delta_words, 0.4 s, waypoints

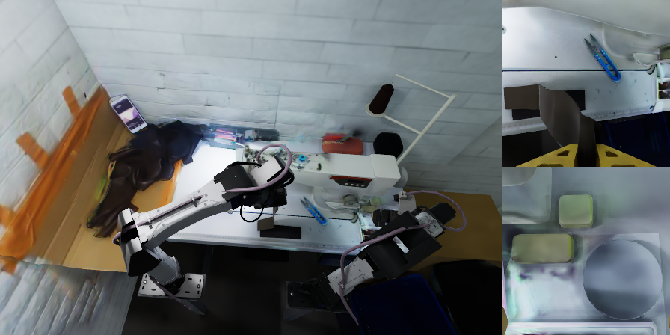R 534 886 389, 3 81 58, 100 2 -7, 93. L 94 693 364, 43 83 36, 90 -43 -8, 8. Camera 962, 2 83 56, 100 -3 0

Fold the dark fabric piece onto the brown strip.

R right 0 open 1 L right 83 down 60 near 12 tipnear 3 tipright 3 close 8
